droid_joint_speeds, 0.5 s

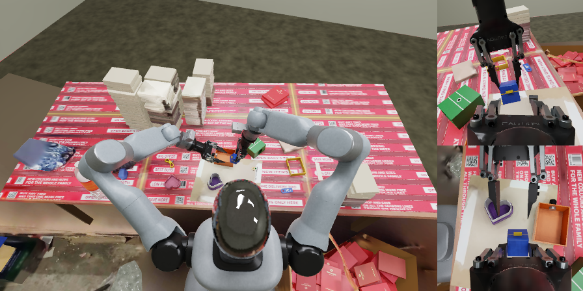R joints -103 -73 68 93 85 -26 -49, 467 -15 178, -1 27 -96, 100 0 -1, 36. L joints 108 51 -55 -96 -84 -23 46, 459 43 191, -3 -83 -56, -98 14 -16, 52. Camera -154 36 1192, 56 3 -83, 3 -100 -2

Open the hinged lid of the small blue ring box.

[0.03, -0.03, -0.04, 0.00, 0.03, 0.03, 0.00, 1.00, 0.06, 0.00, -0.01, 0.04, -0.29, 0.22, 0.05, 0.48]
